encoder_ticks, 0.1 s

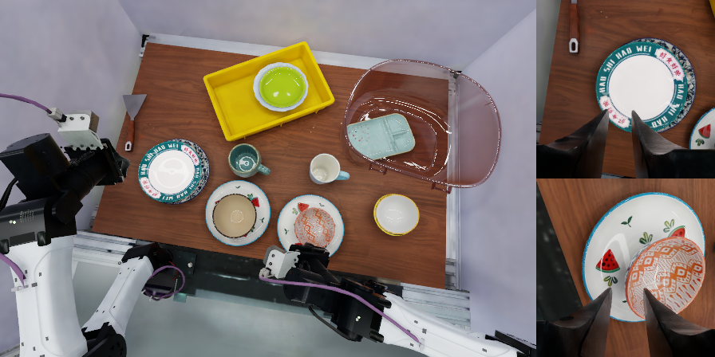R joints 79 57 39 -41 18 -11, 98 -107 99, 39 40 -83, 92 -16 36, 30. L joints 21 55 61 -51 8 7, 246 377 219, 70 12 -71, 17 -98 1, 22. Camera 134 -12 794, 20 5 -98, 15 -99 -2
2950,2702,2494,1576,2255,1917,30,2282,2677,2746,1465,2141,2129,22

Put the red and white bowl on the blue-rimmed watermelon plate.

2985,2663,2625,1386,2282,1966,30,2282,2677,2746,1465,2141,2129,22
